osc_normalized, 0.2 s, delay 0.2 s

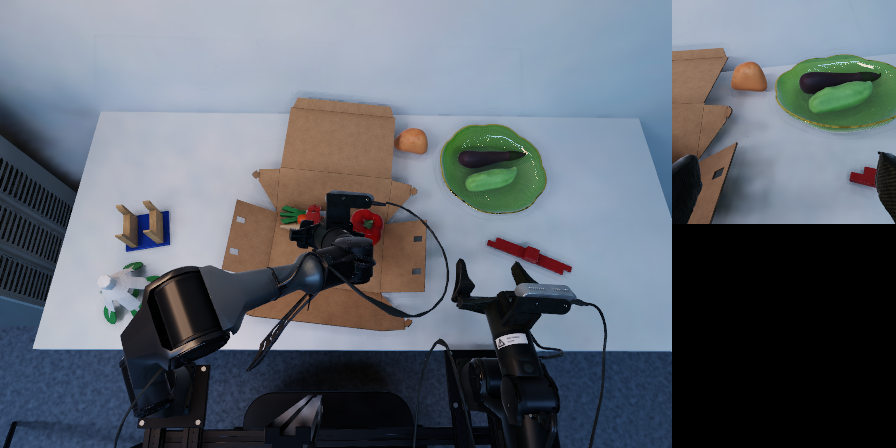R 184 -294 169, 94 0 -33, -3 -100 -9, 97. L 291 16 93, 53 26 -81, -4 96 28, 54. Camera -2 -2 863, 36 -2 -93, -1 -100 2

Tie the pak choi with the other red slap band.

[0.069, -0.086, 0.000, 0.252, 0.180, -0.258, -0.66, 0.108, 0.322, 0.074, -0.088, 0.032, 0.258, -0.11]
